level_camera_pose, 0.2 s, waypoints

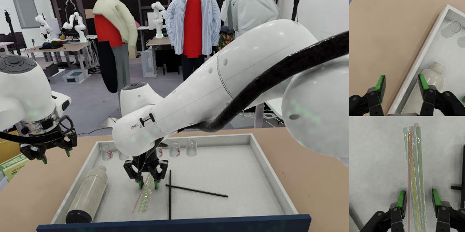R -118 534 577, 0 100 0, 100 0 -9, 42. L -383 398 570, -20 91 37, 88 0 48, 54. Camera 556, -3 45 89, 100 7 0
R471634394500600500600500491042 L404599392480591537588500548054

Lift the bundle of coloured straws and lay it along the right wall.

R471630394499600499600500491045 L404600392479590538588500548055
